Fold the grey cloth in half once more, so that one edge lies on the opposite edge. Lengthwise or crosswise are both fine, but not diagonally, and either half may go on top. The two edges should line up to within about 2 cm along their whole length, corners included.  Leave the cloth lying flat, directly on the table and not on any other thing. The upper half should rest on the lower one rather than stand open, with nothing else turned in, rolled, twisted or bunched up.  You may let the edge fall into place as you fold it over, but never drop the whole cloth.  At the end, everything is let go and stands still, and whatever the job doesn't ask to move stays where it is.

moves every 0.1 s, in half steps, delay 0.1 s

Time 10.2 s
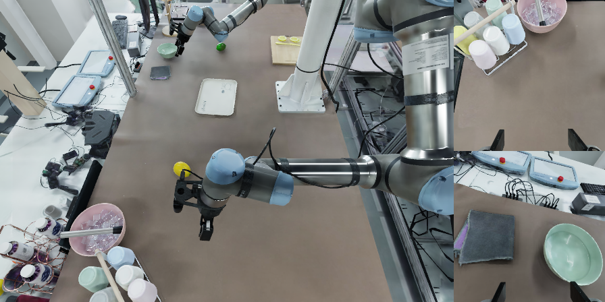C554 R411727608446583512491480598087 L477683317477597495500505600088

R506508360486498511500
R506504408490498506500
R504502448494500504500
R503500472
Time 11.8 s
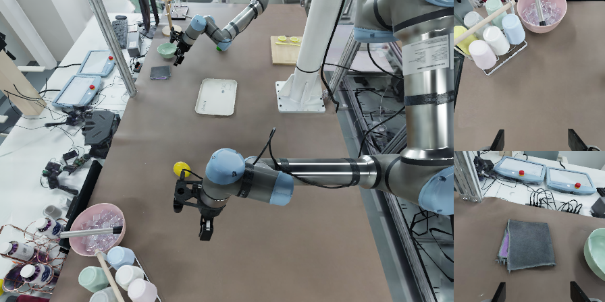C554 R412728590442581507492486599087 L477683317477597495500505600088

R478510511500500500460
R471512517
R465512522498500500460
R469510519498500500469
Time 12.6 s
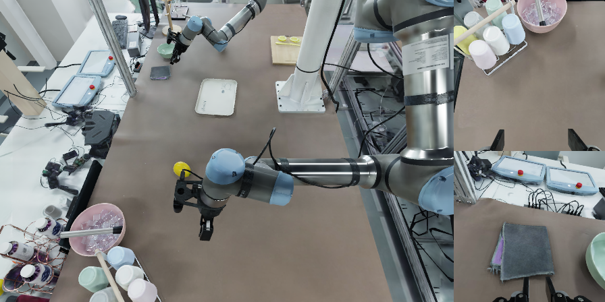C554 R406731593442581505491487599026 L477683317477597495500505600088

R467512519
R467510519
R467510519
R469510519
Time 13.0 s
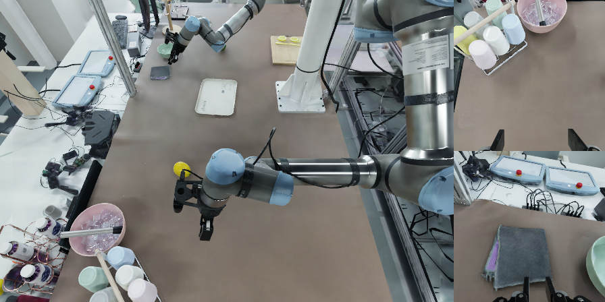C554 R402733595442581505491488599026 L477683317477597495500505600088

R471510517
R475508515498500498500
R477508515
R479506515
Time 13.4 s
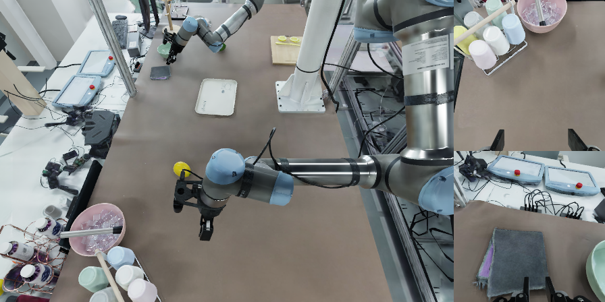C554 R399734597442581505491488599026 L477683317477597495500505600088

R479506513
R481504513
R480504511
R482504511
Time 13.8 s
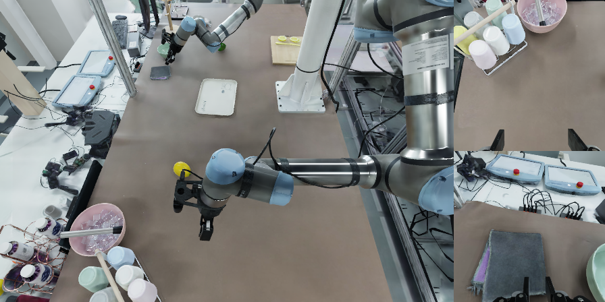C554 R397735598443582504491489599026 L477683317477597495500505600088

R486502511
R486502509
R488502509
R488502509
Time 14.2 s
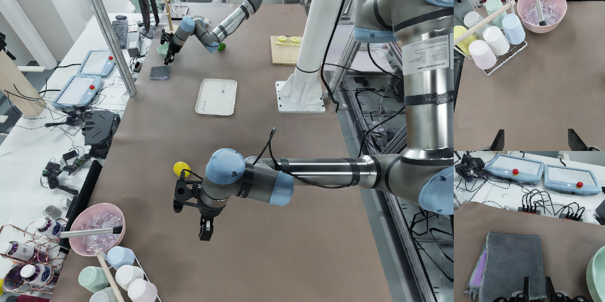C554 R396736599443582504491489599026 L477683317477597495500505600088

R488500509
R490500508
R490500508
R490500508
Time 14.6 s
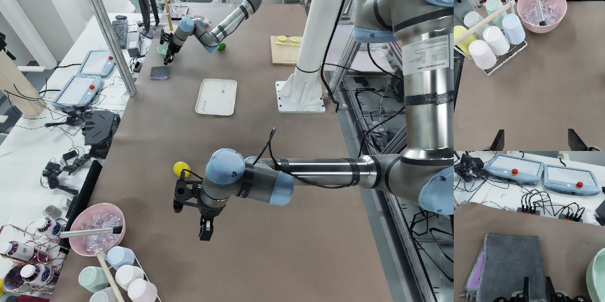C554 R395736599443582504491489599026 L477683317477597495500505600088

R490500506
R490500506
R490502506
R490502506
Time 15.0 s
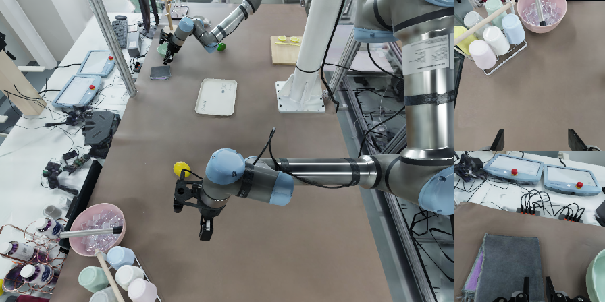C554 R394737600443582504491489599026 L477683317477597495500505600088

R490502508
R490500508
R492500506
R492498506
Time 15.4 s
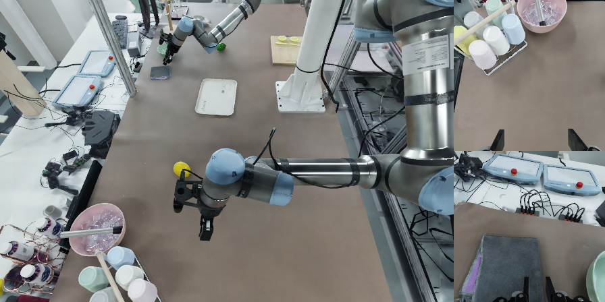C554 R393737600443582504491489599026 L477683317477597495500505600088

R494498504
R496498504
R496498504
R496498504
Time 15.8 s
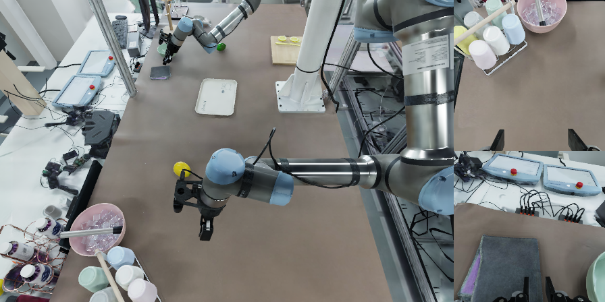C554 R393737600442582504491489599026 L477683317477597495500505600088

R498498504
R498498504
R498498504
R498498504
R498498504
R498498504
R498498504
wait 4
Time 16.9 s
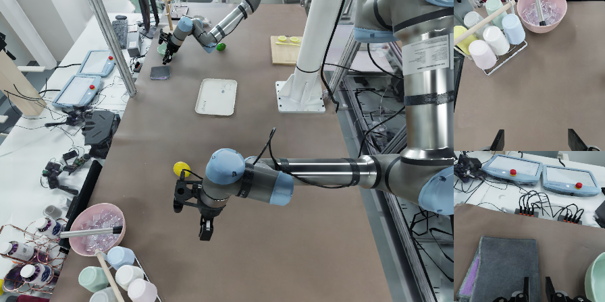C554 R392737601442582504491489599026 L477683317477597495500505600088

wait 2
R494502500
R488504501
R484506501
R482506499
R482506499
R482508501
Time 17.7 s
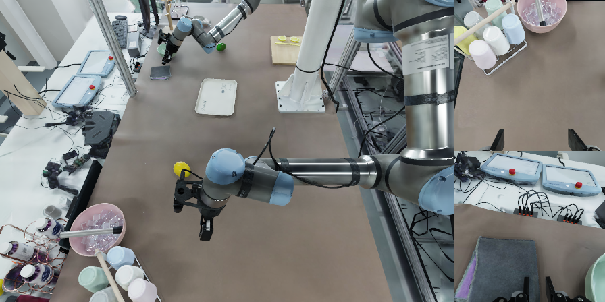C554 R391738601443582504491489599026 L477683317477597495500505600088

R484508501
R486508499
R488508499
R490506498
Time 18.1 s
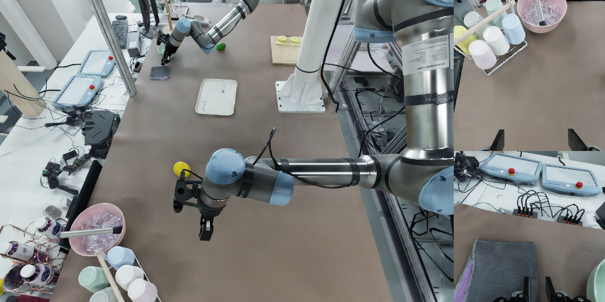C554 R389739602443582504491489599026 L477683317477597495500505600088

R490506498
R490506498
R492506498
R492504498
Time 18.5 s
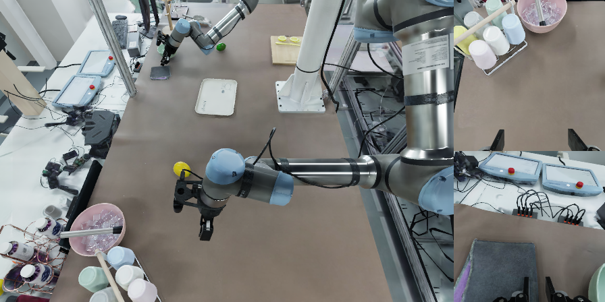C554 R388740602443582504491489599026 L477683317477597495500505600088

R494504498
R494504498
R496504496
R496504496
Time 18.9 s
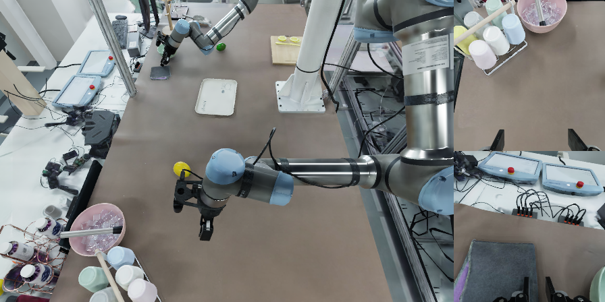C554 R388741602443582504491489599026 L477683317477597495500505600088

R496504496
R496506496
R496506496
R496506496
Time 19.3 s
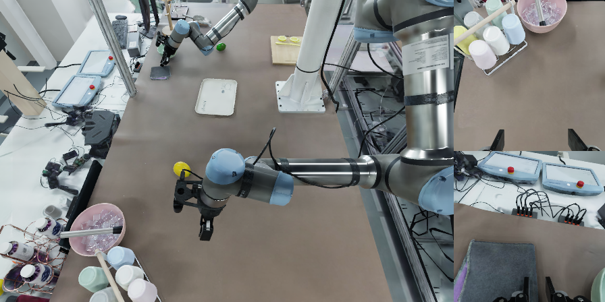C554 R387742602443582504491489599026 L477683317477597495500505600088

R496506496
R498504496498500500474
R498502496498500500474
R500502496498500500474
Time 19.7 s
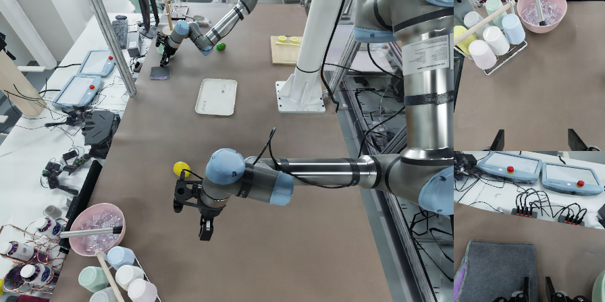C554 R387742602443582504491489599025 L477683317477597495500505600088

R500500496
R500500496498500502489
R500498496498500502491
R500498496500500502491
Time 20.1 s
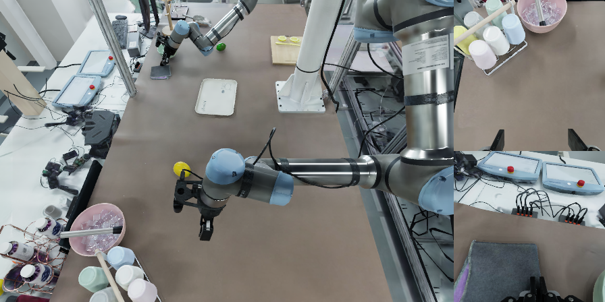C554 R387742602442582504491489599008 L477683317477597495500505600088

R500500496500500500491
hold
hold
R502502496
R500500496
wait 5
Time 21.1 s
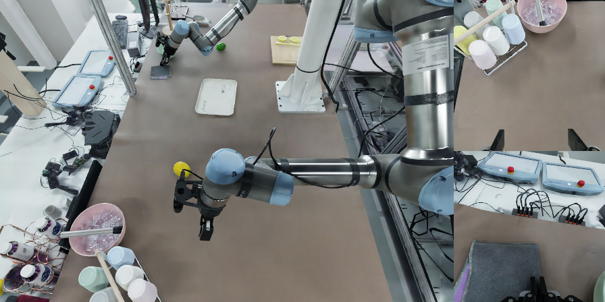C554 R387742602442582504491489599008 L477683317477597495500505600087

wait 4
R504490498508500502491
R506478496518500503491
R506476496520500503491
R512472495528500503491
R514468493532500503491
R514474493528500501491
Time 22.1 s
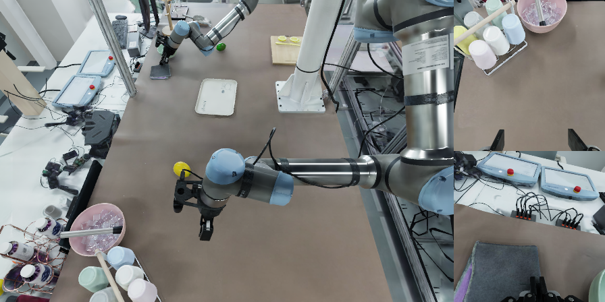C554 R387739601441580512492480598008 L477683317477597495500505600087

R516472489530500501491
R517470485532500503491
R515476487526500501491
R517476483528500503491
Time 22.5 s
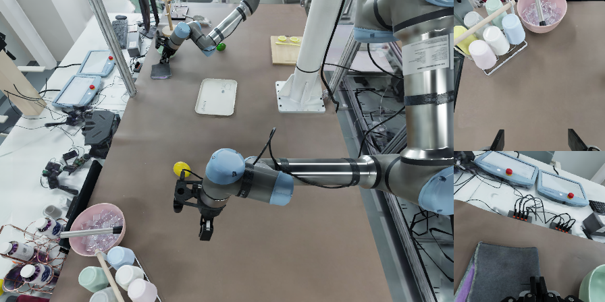C554 R389735600441578522492467594008 L477683317477597495500505600087

R519474479530500503491
R517478479524500503491
R519480473528500503491
R521482469532500503491
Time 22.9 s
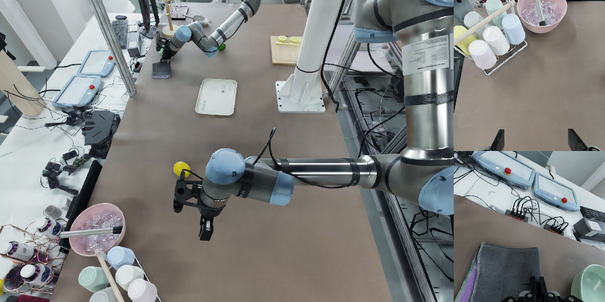C554 R391732598440574530492457590008 L477683317477597495500505600087

R519486473528500503491
R521490469532500503491
R523494467534500502491
R519496471528500503491
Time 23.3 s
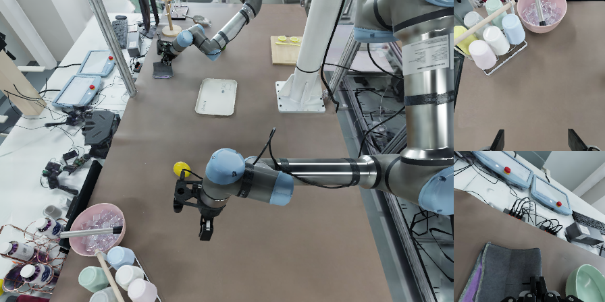C554 R393731594439569539493446584008 L477683317477597495500505600087

R521500469530500503491
R521502467532500503491
R519502471528500501491
R519502469528500501491
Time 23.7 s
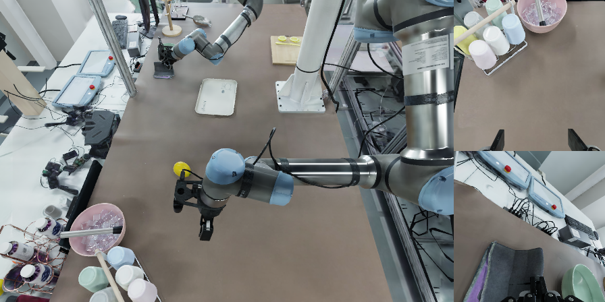C554 R395730591438562548494435576008 L477683317477597495500505600087

R521504467530500501491
R519504471524498501491
R519506469526498503491
R521508467526498503491
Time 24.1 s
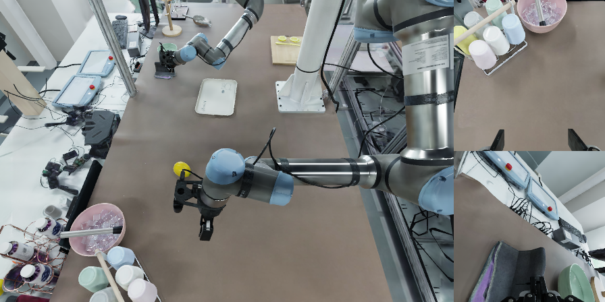C554 R397731587438556554494427568008 L477683317477597495500505600087

R517508471522500501491
R517512469520500501491
R517514469518500501491
R515514471516500501491
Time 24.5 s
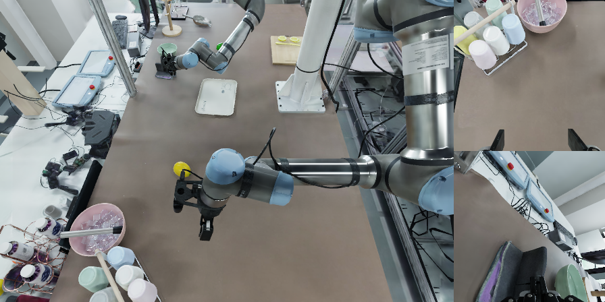C554 R399732583437551559494421561008 L477683317477597495500505600087

R513514471510500502491
R511514471506500502491
R509514472
R507512474
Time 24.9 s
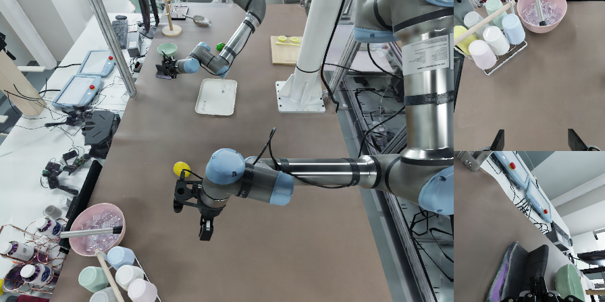C554 R400733580437548561495419558008 L477683317477597495500505600087

R505512476496500500491
R505512478
R503512480492500498491
R503512482492500498491
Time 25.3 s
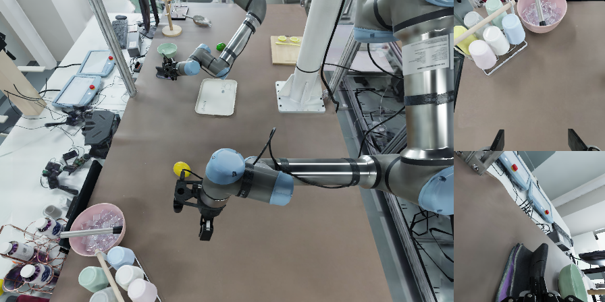C554 R401735578437548561495419559008 L477683317477597495500505600087

R503510482492500498491
R503510484492500498491
R503508486494500498491
R503508488494500498491
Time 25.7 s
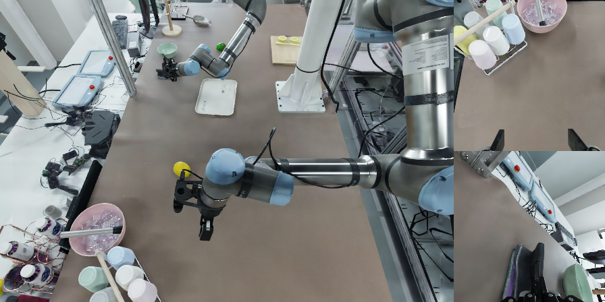C554 R401736576437551559495421561008 L477683317477597495500505600087

R501508488494500500491
R502508490494500500491
R502508490492500500491
R502508490492500500491
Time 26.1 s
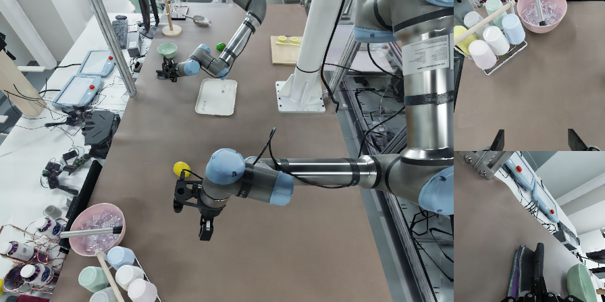C554 R401736575437552558495423563008 L477683317477597495500505600087

R502506492492500498491
R502508494494500498491
R502508496494500498491
R502508496494500498491
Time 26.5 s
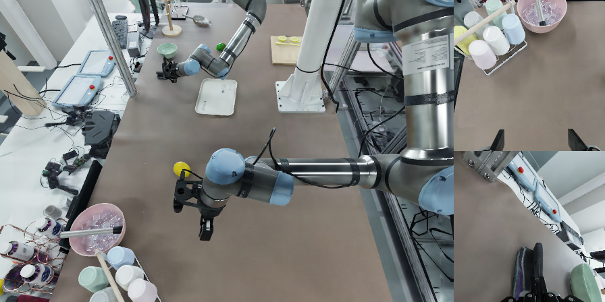C554 R401737573438554556494425566008 L477683317477597495500505600087

R500506496494500500491
R500506496494500500491
R500506498494500500491
R500506498494500500491
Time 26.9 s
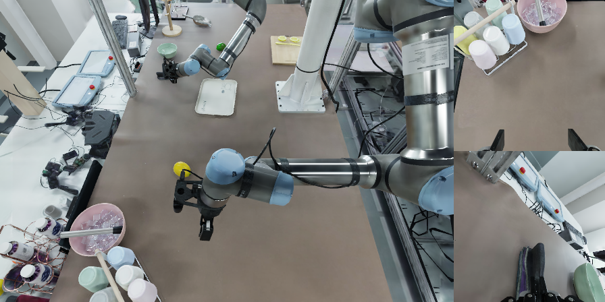C554 R401738572438556555494426567008 L477683317477597495500505600087

R500504500
hold
hold
R498502504
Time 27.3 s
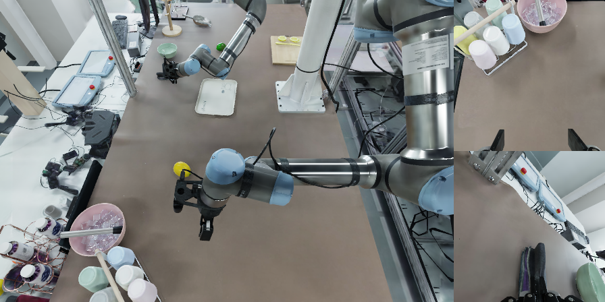C554 R402738572438557554494428569008 L477683317477597495500505600087

R498500504
R498500504
R498500504
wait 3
R500500502500500500515
R500502502500500500515
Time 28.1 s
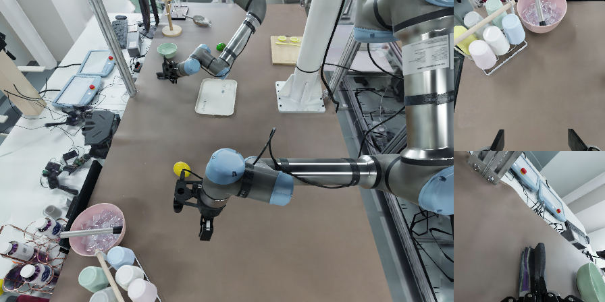C554 R401738572438557554494428569008 L477683317477597495500505600087

R500502502500500500515
R500500502500500500515
R500500502500500500505
hold
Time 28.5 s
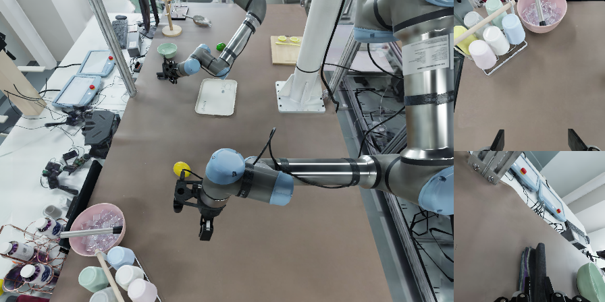C554 R401738572438557554494428569023 L477683317477597495500505600087

hold
hold
hold
hold
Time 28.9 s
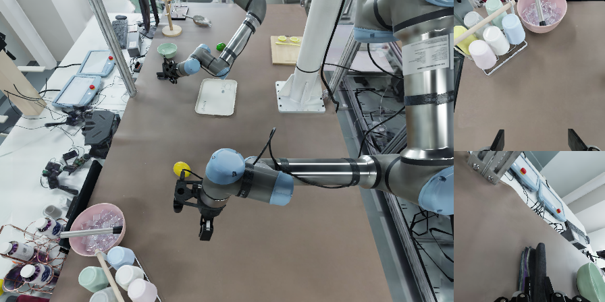C554 R401738572438557554494428569023 L477683317477597495500505600087

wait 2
R501498488494500498500
R505496476488500499500
R505494476488500499500
R511490471482500499500
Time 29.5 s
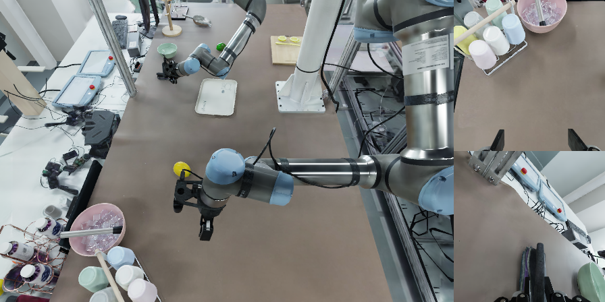C554 R402738571438558552493430571023 L477683317477597495500505600087

R515484471478500499500
R521478475474500497500
R527472481470500497500
R524476489476500497500
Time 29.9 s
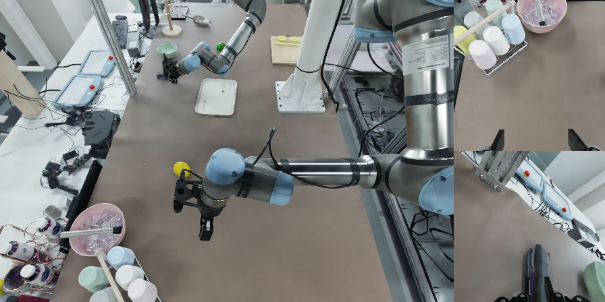C554 R404736567438564547493437577023 L477683317477597495500505600087

R526472493478500499500
R528472495478500499500
R522476497482500499500
R524474497482500499500
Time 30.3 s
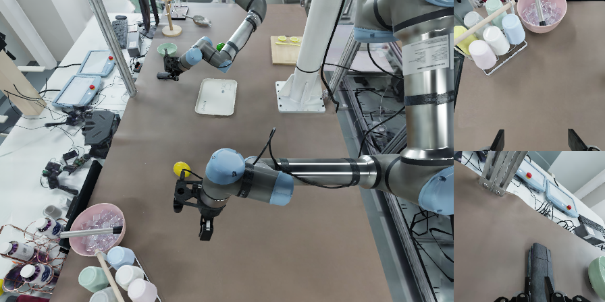C554 R407733567439568540492444583023 L477683317477597495500505600087

R526472497482500499500
R522476497486500499500
R526474497486500499500
R528472497486500499500
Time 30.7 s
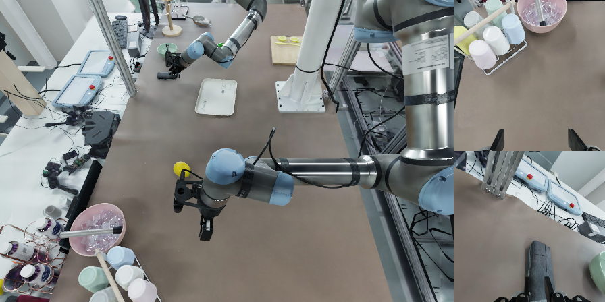C554 R409730566439571536492450586023 L477683317477597495500505600087

R522476497488500499500
R524474497488500499500
R526472497488500499500
R522476497490500498500
